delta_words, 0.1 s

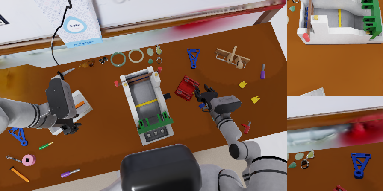R 248 914 268, -22 55 81, 97 11 19, 37. L -217 709 103, 24 97 9, 32 0 -95, 27. Camera 975, 0 97 25, 100 0 0

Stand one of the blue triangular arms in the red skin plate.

R right 9 up 1 away 1 tipaway 2 cw 2 tipleft 2 open 1 L right 0 close 1
